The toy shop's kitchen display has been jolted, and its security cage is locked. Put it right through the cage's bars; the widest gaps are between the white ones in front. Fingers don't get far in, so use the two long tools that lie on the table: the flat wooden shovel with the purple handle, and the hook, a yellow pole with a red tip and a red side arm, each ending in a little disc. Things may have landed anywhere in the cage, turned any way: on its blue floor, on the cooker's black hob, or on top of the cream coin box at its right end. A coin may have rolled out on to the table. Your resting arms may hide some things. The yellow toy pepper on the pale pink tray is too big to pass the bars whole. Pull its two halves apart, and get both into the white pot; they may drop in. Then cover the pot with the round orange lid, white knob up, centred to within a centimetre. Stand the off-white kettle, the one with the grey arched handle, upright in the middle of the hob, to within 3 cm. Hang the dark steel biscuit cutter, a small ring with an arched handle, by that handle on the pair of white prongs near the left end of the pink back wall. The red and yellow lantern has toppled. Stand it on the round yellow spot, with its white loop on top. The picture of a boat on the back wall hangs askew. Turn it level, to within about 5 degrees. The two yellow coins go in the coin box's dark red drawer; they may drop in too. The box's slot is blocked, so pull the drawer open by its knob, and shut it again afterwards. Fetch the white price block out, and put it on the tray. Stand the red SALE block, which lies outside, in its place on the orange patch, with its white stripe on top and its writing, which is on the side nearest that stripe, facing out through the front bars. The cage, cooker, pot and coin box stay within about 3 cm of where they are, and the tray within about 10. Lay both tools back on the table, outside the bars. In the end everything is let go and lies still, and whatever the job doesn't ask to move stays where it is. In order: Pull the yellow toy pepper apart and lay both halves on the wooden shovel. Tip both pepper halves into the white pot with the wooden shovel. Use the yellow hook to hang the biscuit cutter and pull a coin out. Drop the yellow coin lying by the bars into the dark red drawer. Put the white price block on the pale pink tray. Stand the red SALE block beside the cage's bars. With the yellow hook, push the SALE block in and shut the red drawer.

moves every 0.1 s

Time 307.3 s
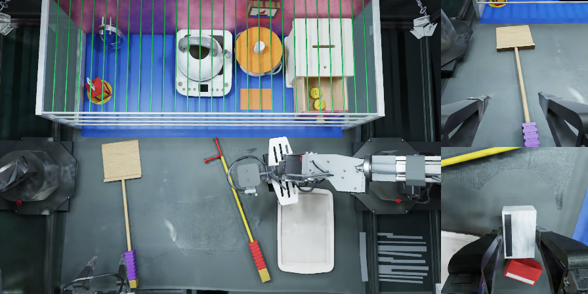C585 R535704250478597496487501599034 L438689203496558581400498497053

R527497474500508500490
R528498471500509500490
R520499479500505500490
R520500479500505500490
R524500478500508500490
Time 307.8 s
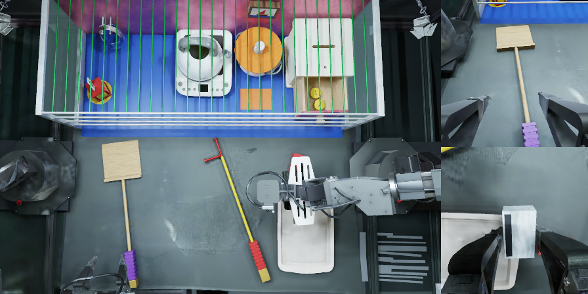C585 R546703239478597498499502600034 L438689203496558581400498497053

R528500472501508500490
R522501479501505500490
R521501480501505500490
R523502479500507499490
R524502477500506499490
